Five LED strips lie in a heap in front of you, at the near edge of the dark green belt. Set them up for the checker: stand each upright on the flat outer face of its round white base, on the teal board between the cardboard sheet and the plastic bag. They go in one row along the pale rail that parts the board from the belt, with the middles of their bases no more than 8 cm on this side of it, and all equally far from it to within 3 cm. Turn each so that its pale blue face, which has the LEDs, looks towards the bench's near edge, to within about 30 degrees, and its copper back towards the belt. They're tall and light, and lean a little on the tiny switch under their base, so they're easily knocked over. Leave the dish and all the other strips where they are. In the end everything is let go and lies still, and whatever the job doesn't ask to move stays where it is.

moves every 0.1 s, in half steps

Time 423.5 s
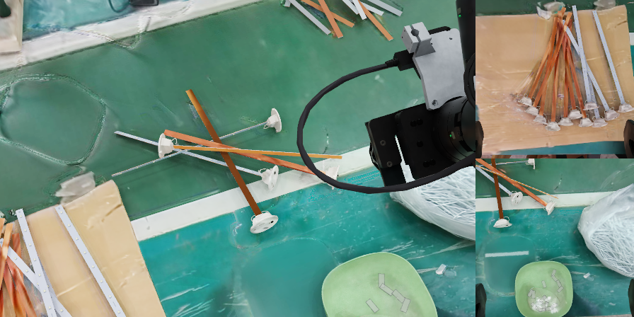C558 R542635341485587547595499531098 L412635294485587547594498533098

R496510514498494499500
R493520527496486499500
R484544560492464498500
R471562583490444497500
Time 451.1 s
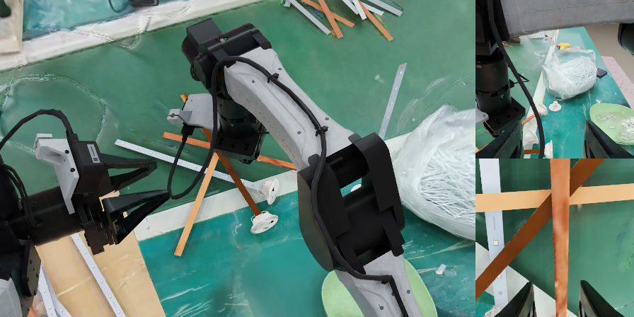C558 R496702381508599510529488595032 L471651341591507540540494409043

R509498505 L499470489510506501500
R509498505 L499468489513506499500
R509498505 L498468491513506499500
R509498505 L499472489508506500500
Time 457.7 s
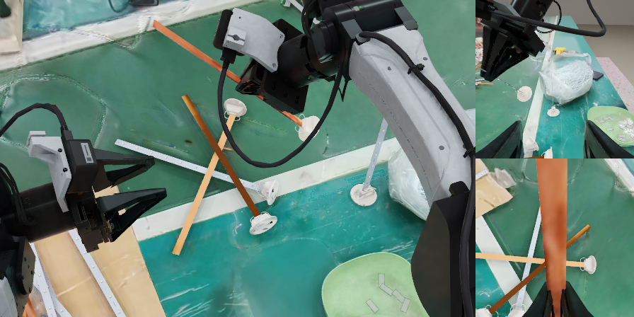C558 R495654377433569527521482596009 L471647339593504537537499407043

R494346370502464567492 L512548524492496498500
R474370354496454569492 L525546538497496497500
R442420356488444565492 L565540545490500497500
R426454368486438558492 L602526544488504497500
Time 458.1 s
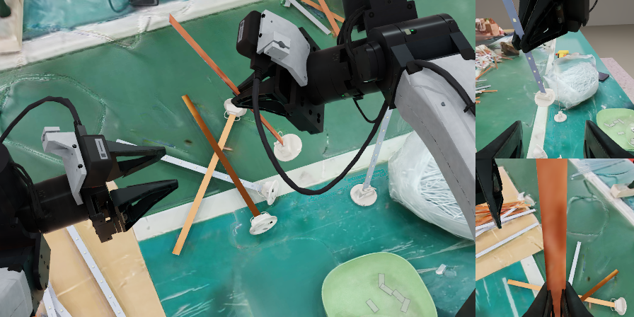C558 R492640358413548512508489599009 L477647343593502536536504407043

R437472398487448546492 L602516543492502498526
R447474419492458535492 L582518541492496498526
R470468450497474526492 L548532538488492499513
R484470467499484518492 L528536535488490499500
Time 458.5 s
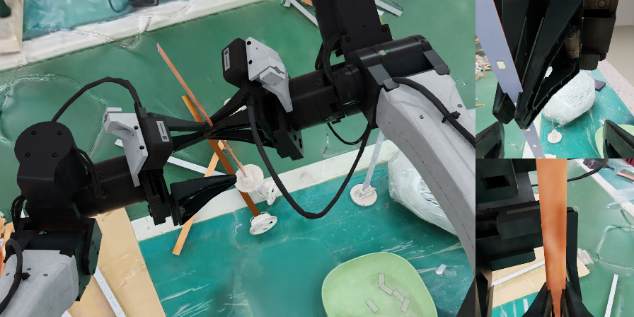C558 R485641349407536495492494600009 L490646347594501533533505406069

R490472476500488515492 L515534527490492499500
R494474478499490512492 L509532521490494499500
R493474479499492510492 L508532517489496501500
R493476481499492510492 L508532515491496502500
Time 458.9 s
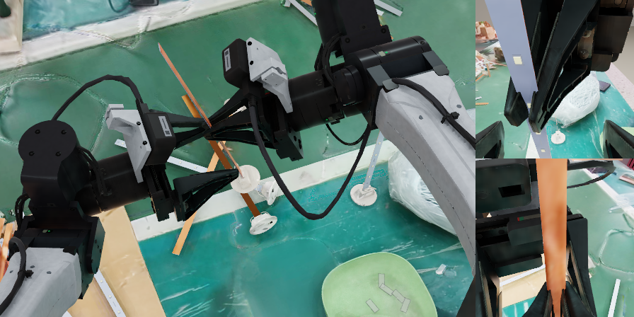C558 R485640349406534494491494599009 L490646348594501535535504406069

R495476482500492508492 L508532515491498502500
R495478482500492508492 L507532512492498500500
R495476482500494508492 L507532512492498500500
R494476484499494510492 L508536510489498501500
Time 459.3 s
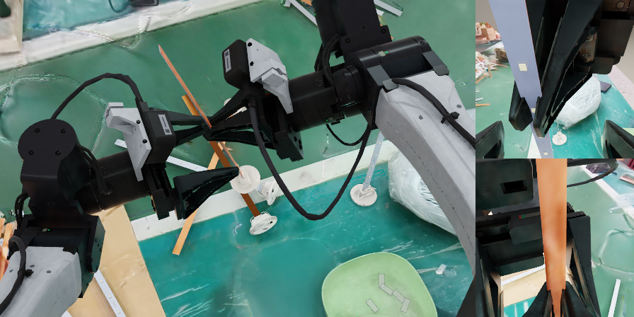C558 R485640349406534494491493599009 L490645348594501535535505407069

R494476484499494510492 L508536510489498501500
R495478482498494508492 L508536510489498501500
R495476480498494508492 L508536510489498501500
R495476480498494508492 L508536510489498501500
R495476482498494508492 L508536510489498501500
R496488491499496504492 L510542515489498501495
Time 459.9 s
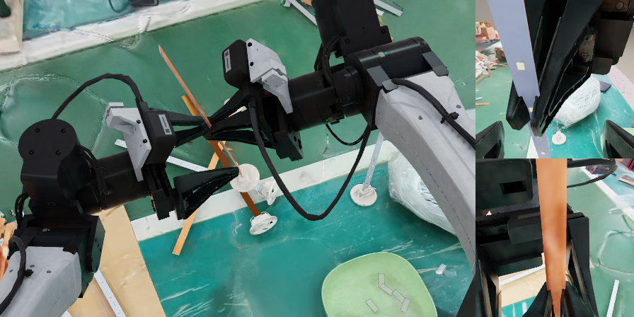C558 R485640349406534494491493599009 L490646348594501535535504407068

R500500500500500500492 L514548518487498501495
L517558521487500501491
L518560524487500501494
R499496496 L517552521489498501491
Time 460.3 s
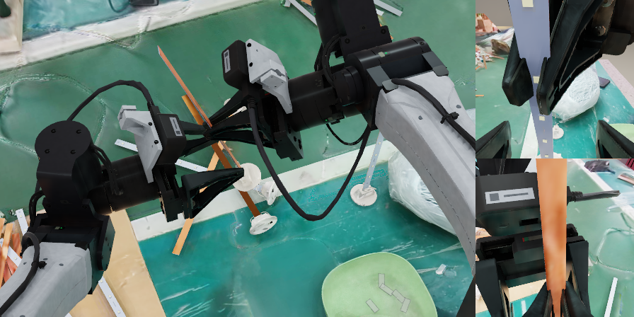C558 R485641349407535495491492599009 L492652351594503535535499406058

R499496496 L514542516491498502494
R499496496 L506512508500498500491
R499496496 L499490502504500499494
R499494496 L499492502
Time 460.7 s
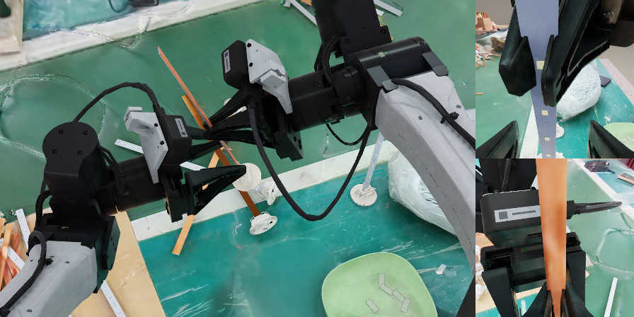C558 R485641349407535495491492599009 L493653351594503535535499406049

R499496496 L499496502
R499496496
R499496496
R499494496
R499496496
R497494495
R497494495
R499496496
R499496496
R499496496
R499494496
R499494496
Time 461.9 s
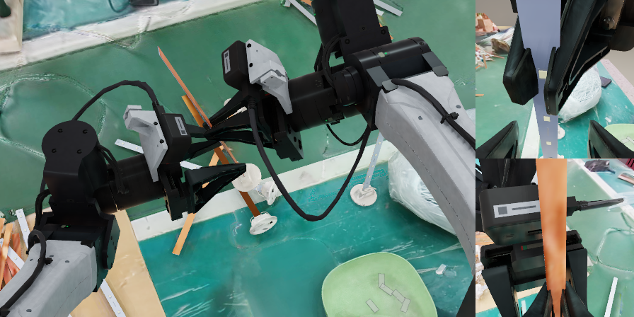C558 R485641349407535495491492599009 L493653351594503535535500406049

R499494496 L500500500500500500460
R499494496 L500502500500500500460
R499494496 L500502500500500500473
R499494498 L501502498500500500491
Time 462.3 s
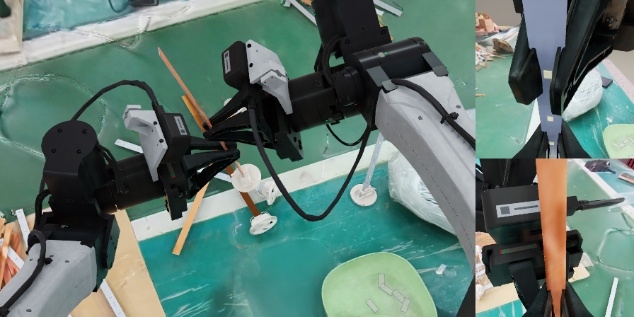C558 R485641349407535494491492599009 L493653352593503535535500407009

R499494498 L501502498500500500492
R499494498 L501502498500500500492
R499494498 L501502498500500500492
R499494498499498502516
R499494498499498502516
R499496498499498502512
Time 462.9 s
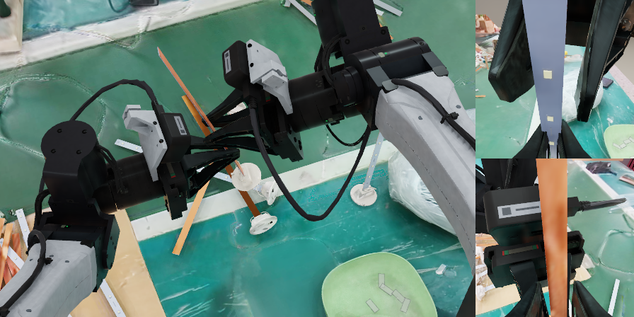C558 R485640349406534493490493599023 L493652352593502535535501407009

L501504498
L501504498
L500504500
R514492508502504499521 L493508496493486502492
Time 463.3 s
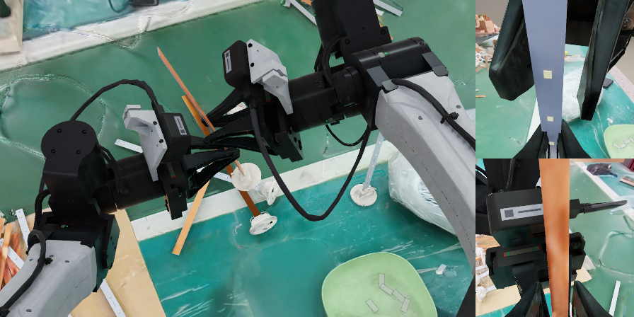C558 R485640348406534493490493599028 L493652352593502536536500407009

R529486514505506497521 L485512494489472503492
R561454504506508502510 L477524502484448506492
R590420498509510506500 L473526515483430508492
R561406475501516521500 L476540533480418511492
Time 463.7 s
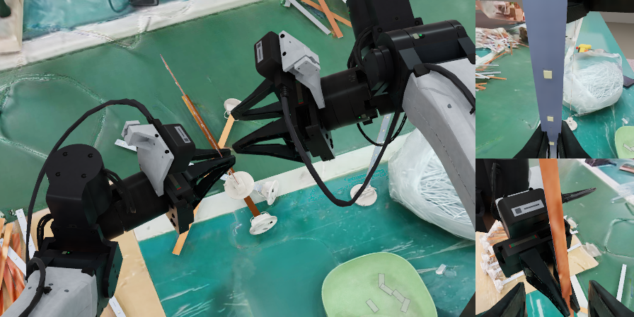C558 R495636348406534496496500600044 L491656351583508556556495417009

R517402455495518532500 L475552547476410512492
R504404431469520537500 L491564564474404512492
R513408423438520537500 L504566576475402514492
R522420434422518537500 L527566576476400512492
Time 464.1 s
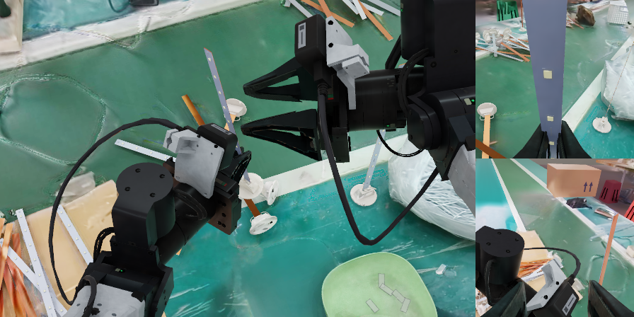C558 R497619340401513506505492600044 L497664358554523581584491447009

R529428446414516535500 L538562581478398513492
R540434461408514533500 L553550571480396511492
R545434471409512531500 L562534562485396508492
R549438480411510530500 L558520545495402509492
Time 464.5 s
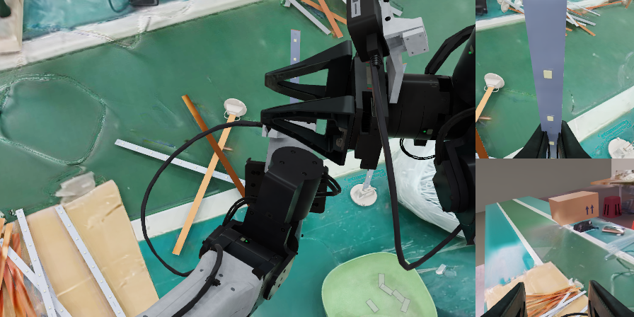C558 R502605334401497510509515598044 L514675367513540591599496487009

R550440485413508530500 L550512528502408507492
R540456490421506524500 L540512507510418509492
R530470496426504521500 L537512494518424509492
R517488507442504515500 L520532487521442508492
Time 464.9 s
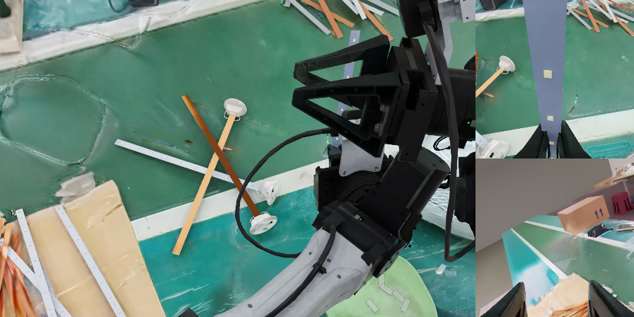C558 R508598331401490512507541591044 L527678368479541589598504522009

R508502517458504511500 L508552488521458506492
R505504518473506507500 L488552492515472506492
R505502518484506506500 L479542501509480506492
R506500516490506506500 L481522503507486504492
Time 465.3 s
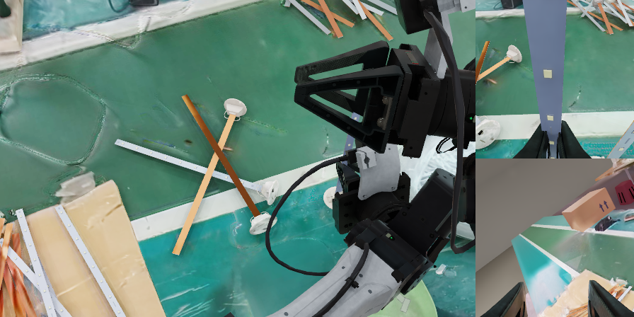C558 R508598332401490512506551586044 L529685366468535588594503533009

R505498514492506506500 L485514502503490503492
R506498514492508506500 L487518501501492504492
R506500514495508505500 L489518501500494506492
R506500514495508505500 L489518501500494506492
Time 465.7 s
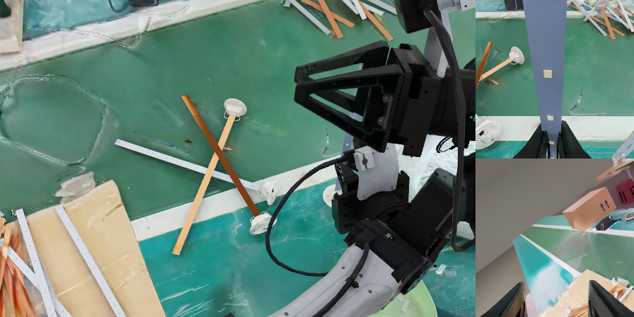C558 R508598332401490512505552585044 L528684366467534588594501535009

R506498514495508505500 L489520501500496506492
R505498514496508505500 L491520502498496506492
R506498514496508505500 L489522501498496508492
R506498514496508505500 L488522499498496508492
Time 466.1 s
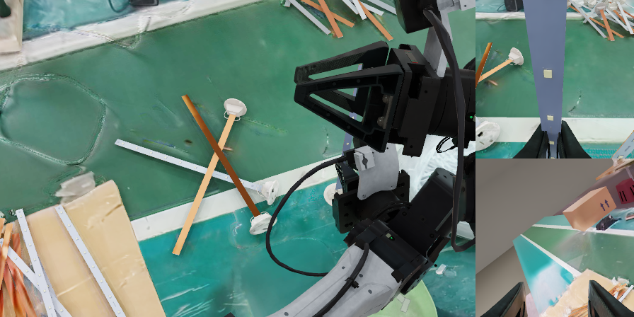C558 R508598332401490512505553585044 L528684366467533588594500535009

R506498514496508505500 L490522499498496508492
R505498514496508505500 L490522499498496508492
R506498514496508505500 L490522499498496508492
R506498514496508505500 L490522499498496508492
R506498514496508505500 L490526499497496510492
R506498514496508505500 L490530497497496510492
R506498514496508505500 L488544497497494512492
R505498514495508505500 L486556496494494513492
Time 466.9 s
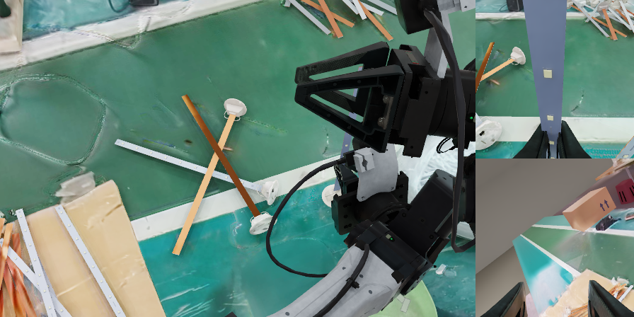C558 R508598332401490513506553585044 L528685366465533588593502536009

R505496514496508505500 L486558496496494514492
R504496509499506504500 L488552497497494512492
R502496507 L488538497497496510492
R502496507 L490532497498496508492
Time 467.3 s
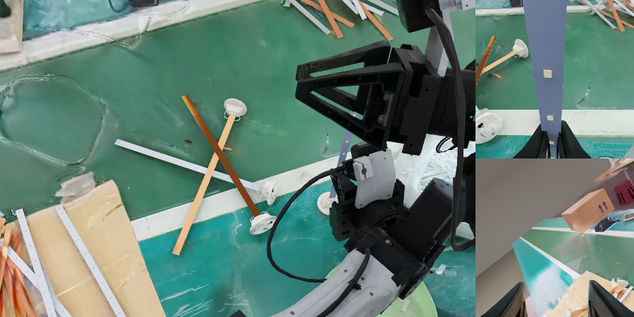C558 R508598332402489514506554584044 L527690366464532587593505537009

R502496507 L496520499499498504492
R502496507 L498510499500500500492
R502496507 L498510499
R502496507 L497514497
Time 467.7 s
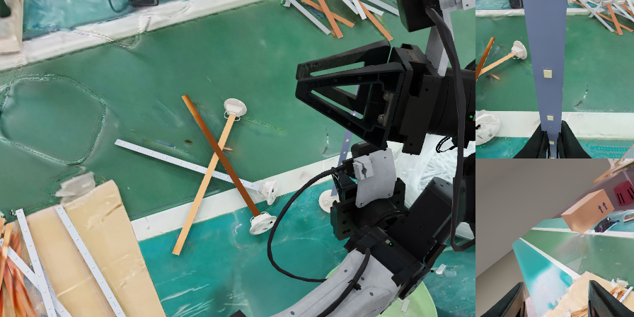C558 R508598333402489515506554584044 L528689366464532588593503537009

R503498505 L497516497
R501498504 L495516496
L497516497
L495516496
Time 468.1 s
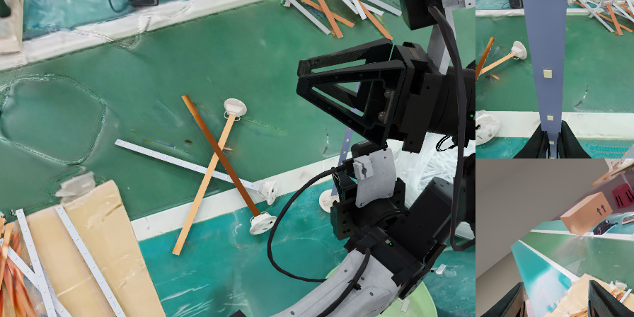C558 R509598333402488516507554584044 L528689366464532588593503537009

L495516496
L495516496
L495516496
L495516496
L497512497
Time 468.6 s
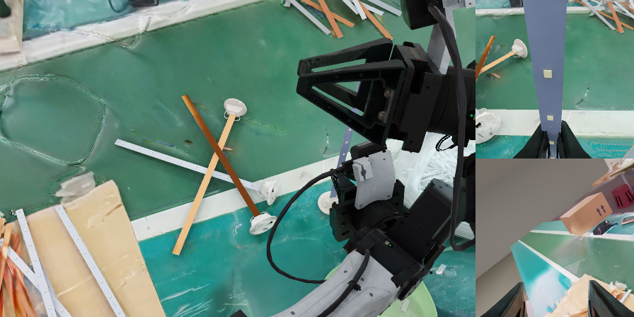C558 R509598333402488516507554584044 L527690366464532588593504537009

L499508498
L498506499
L498506499
L498506499
L498506499
L499506498
L499506498
L498504499
hold
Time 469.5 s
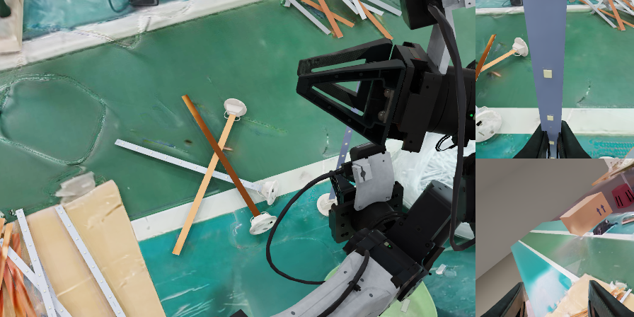C558 R509598333402488516507554584044 L527691366464532587593504537009

hold
L500502500499500502536
L500502500499500502536
L500502500499500502524
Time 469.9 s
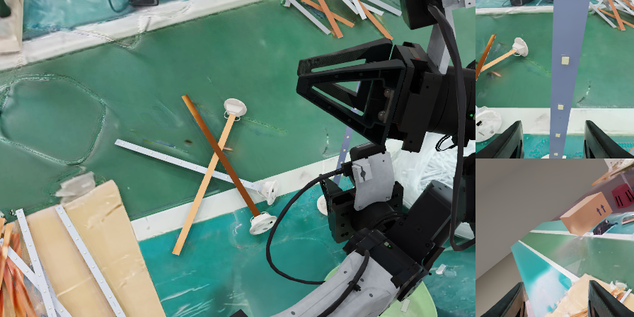C558 R509598333402488516507554584044 L527691366464532587593504537043

hold
hold
hold
L503484490500500500500
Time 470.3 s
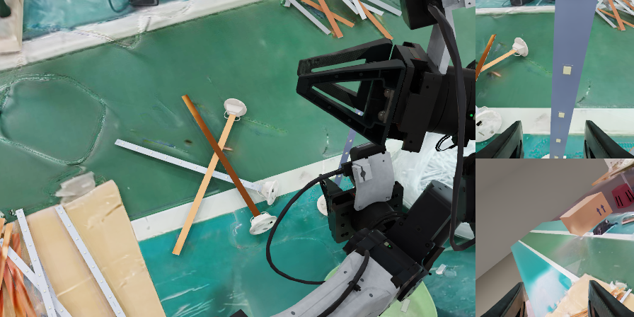C558 R509598333402488516507554584044 L527691366463532587593505537043

L508468479502500499500
L515458452502500494500
L522446425503498490500
L501440421502500469500
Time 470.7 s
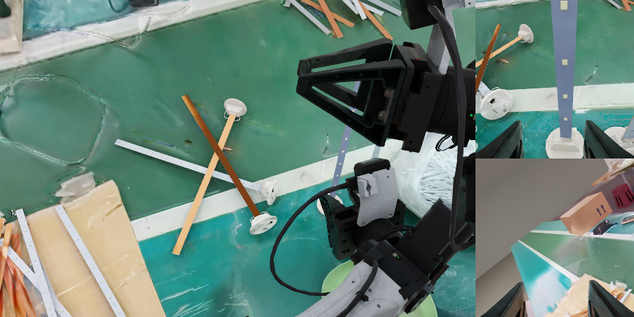C558 R509598333402488516507554584044 L528694358463536585593511536043

L475436433502498447500
L431444471497496435500
L398460507492494431500
L381478548487498434492
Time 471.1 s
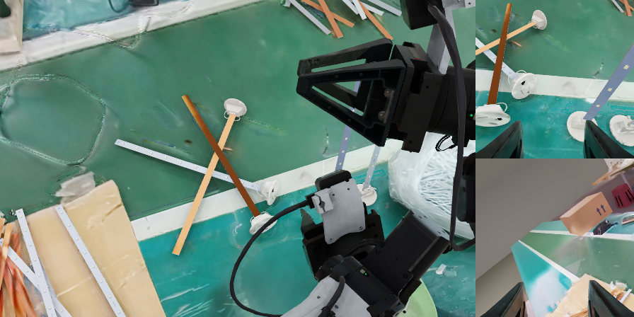C558 R509598333402488516507554584044 L516689352472547584592487538042

L379490573483504439492
L392500591479508447492
L409506599478512452500
L417496600482514460495
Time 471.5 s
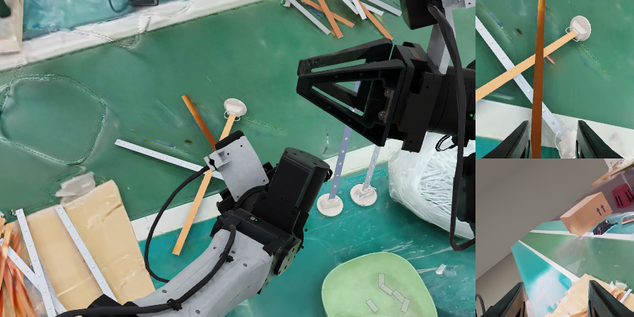C558 R509598333402488516507554584044 L492693367481561577584470545032

L422484605485514465500
L428504605487514474500
L436528605487512478500
L466542586492512485500
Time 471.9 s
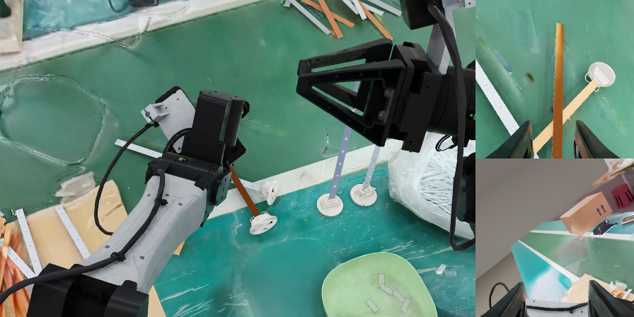C558 R509598333402488516507554584044 L476695384489568572580463547030

L494542569496512491500
L513524545500512494500
L516506533502510494500
L511490522504508495500
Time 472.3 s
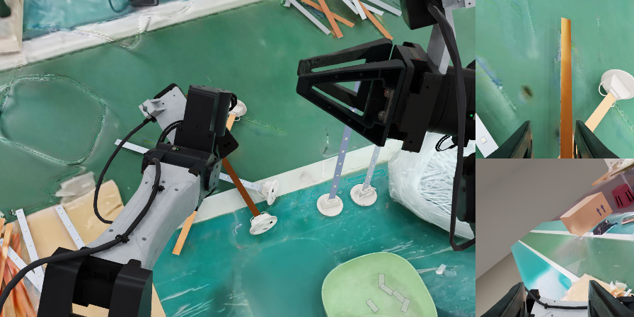C558 R509598333402488516507554584044 L476703390493571570581463546030

L507482519505506495500
L505484514505504495500
L503484513505502497500
L503484513
L503484513
L503484513
L503484513503502497500
L503484513
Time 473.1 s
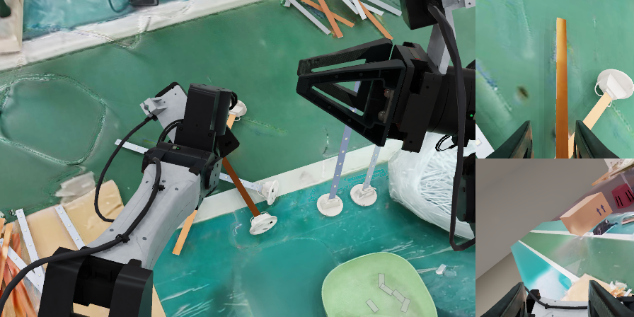C558 R509598333402488516507554584044 L476702390494571571581462545030

L503484513
L501486513
L501488511
L501490511
L501490511
L501490511
L501490511
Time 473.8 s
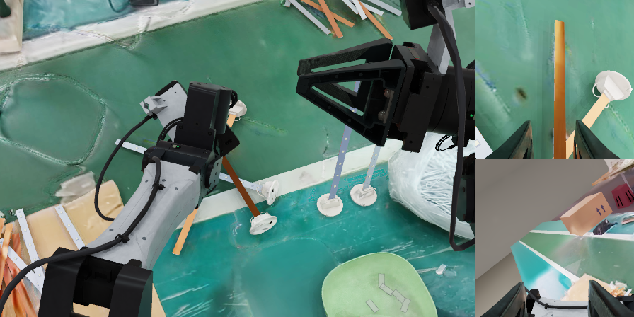C558 R509598333402488516507554584044 L477702391494570571581462545030

L501490511
L500490508
L498494506
L497498503
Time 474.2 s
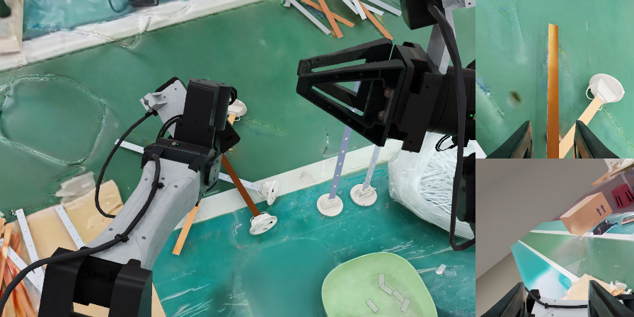C558 R509598333402488516507554584044 L477701392495570571581461544030

hold
hold
hold
hold
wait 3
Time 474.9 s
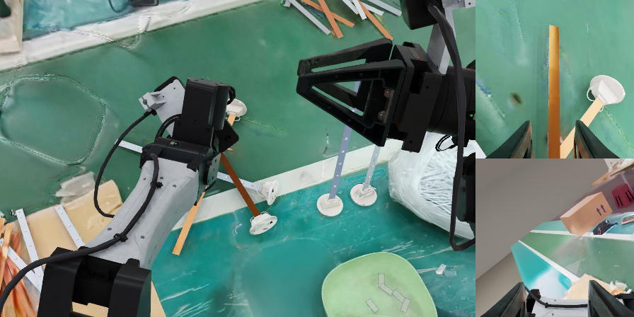C558 R509598333402488516507554584044 L477701392495570571581461544030

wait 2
L499508504
L498516506
L496536522
L494550538501500502500
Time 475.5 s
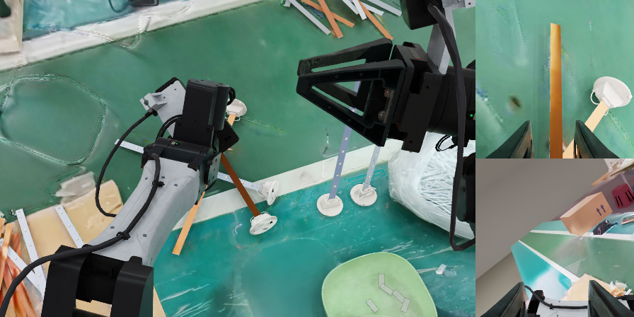C558 R509598333402488516507554584044 L476704394495570571581461544030

L495544542
L496536538504498501500
L498514529
L501500521506500500500
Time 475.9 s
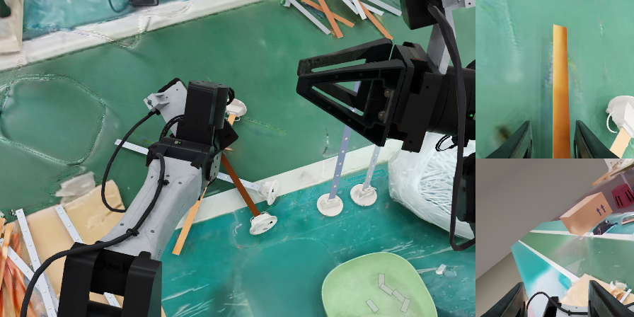C558 R509598333402488516507554584044 L476711400495569572581460544030

L499494510
L499500504
hold
hold
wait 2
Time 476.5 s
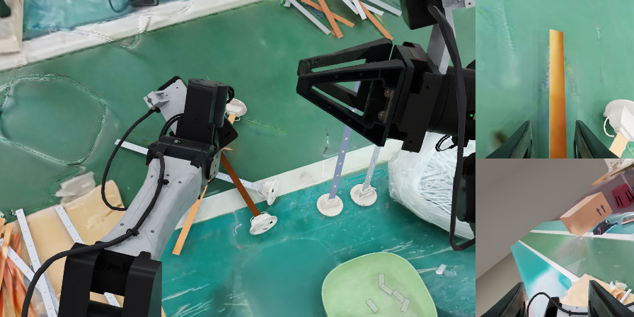C558 R509598333402488516507554584044 L476710401495568573581460543030

hold
hold
hold
hold
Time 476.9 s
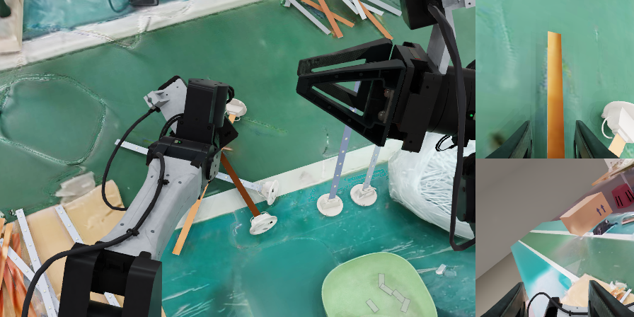C558 R509598333402488516507554584044 L476710401495568573581460543030

L498502499500498500470
L498502499500498500470
L498502499500498500490
L498502499500500500492
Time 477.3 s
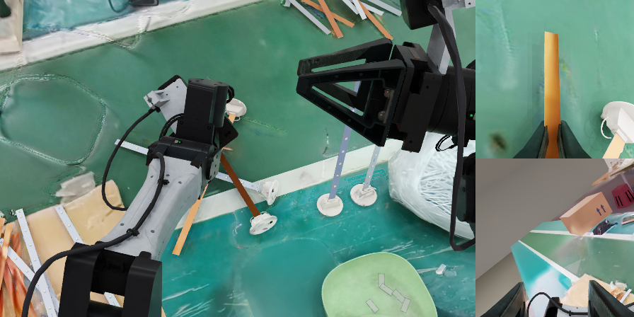C558 R509598333402488516507554584044 L476710401495568573581460543009

L498502499500498500492
L499502498498498501492
L500476500500500500492
L500448500502500499492
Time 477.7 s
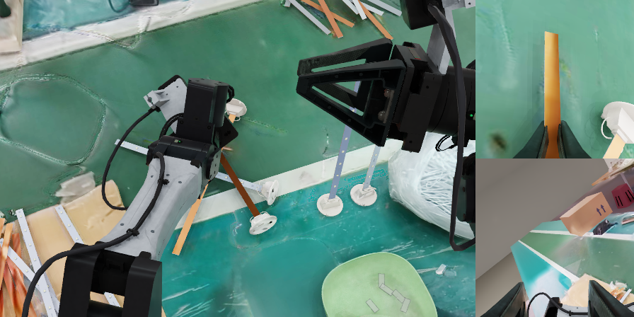C558 R509598333402488516507554584044 L476710401495568573581460543009

L496404499505504495492
L492360498511508491492
L479314486522520479492
L468278475531532469492
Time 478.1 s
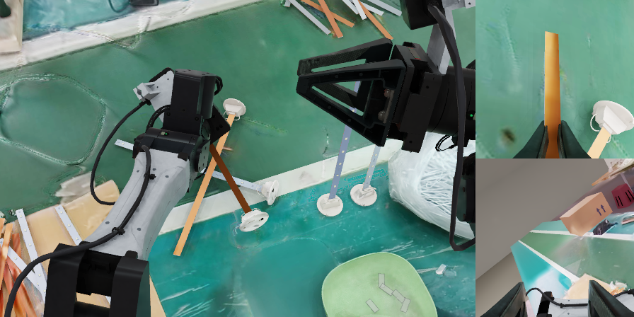C558 R509598333402488516507554584044 L473700400501567574581456539009

L463272446539542463492
L467292423541552464492
R494518509496498499500 L484326400539560465492
R489534518494496498500 L501344388540566467492
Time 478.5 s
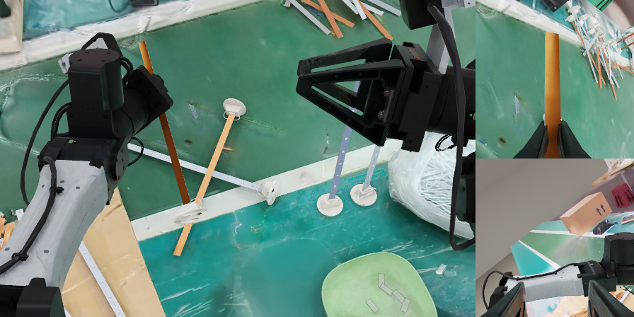C558 R509599334402489516507555584044 L462668392526544586575435510009

R477574525492490498500 L516344388544568468492
R462608525490484499500 L524336388546568469492
R448640523482480497500 L538328390547566471492
R440654521476478498500 L551328390549566472492
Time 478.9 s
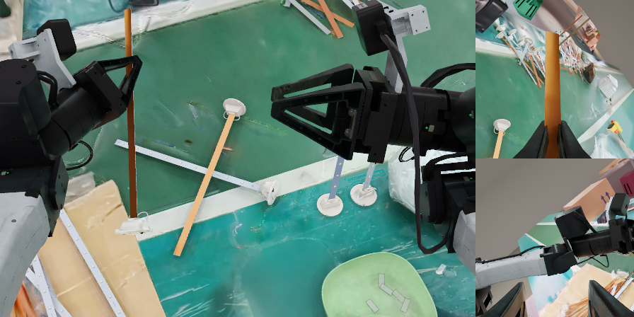C558 R502616339401490508501559581044 L461643381554512583563429469009

R441652519480480499517 L583344394546568469492
R443650520479482501517 L606368400538572467492
R424622512479486501518 L624422411520572466492
R402596502479488501510 L635468425504572470492
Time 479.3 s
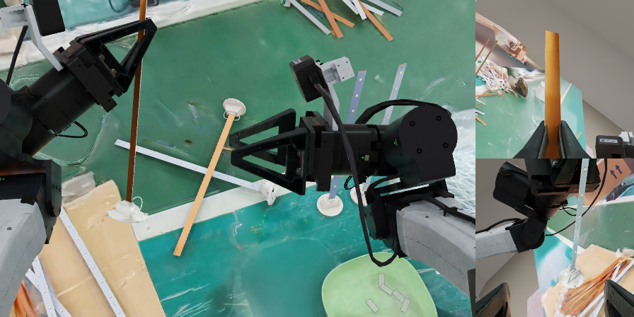C558 R490639341400491498492566575067 L473617368577476560538442428009

R402546494491494502505 L615518451485560477492
R416518498 L583532471477544485492
R443496505508506502500 L545510479482526491492
R460484510512508503500 L522488481491514495492
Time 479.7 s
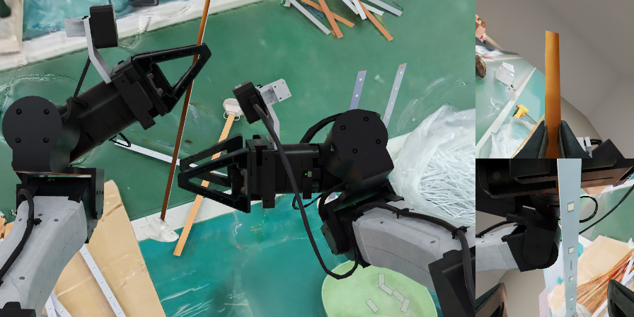C558 R477645339400492495491571570069 L486623365586473544518434427009

R478484511512506503500 L514482485497510497492
R490486508510504503500 L514482485499508498492
R495486505508502502500 L514482487501506498492
R493488502506500502500 L513486489
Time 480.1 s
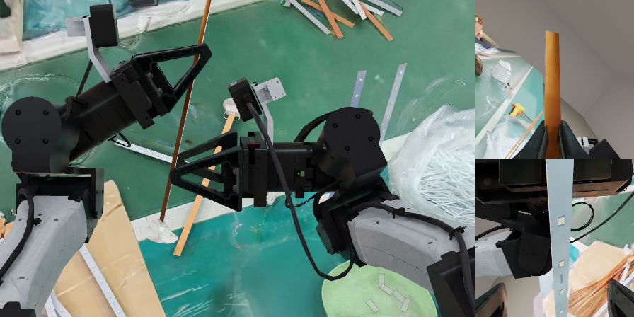C558 R476645340400492497492569572069 L486622364586473543516433427009

R494488500 L513486489
R494486500 L513486489
R494486500 L513486489
R494486498 L513486489
R494488498 L509486490
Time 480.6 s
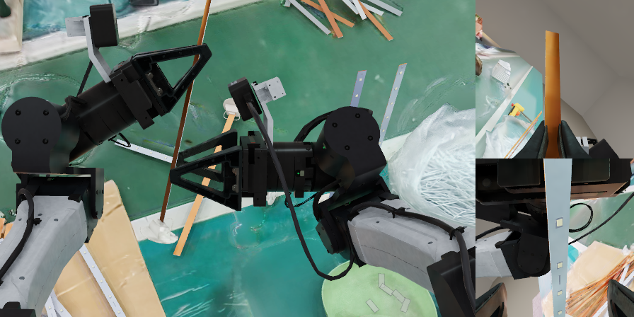C558 R476645340400492498493569572069 L486622364586473543515433427009

R494488498 L508486492
R494488498 L506486491
R494488498 L506486493
R494488498 L504486493
R496488499 L504488493
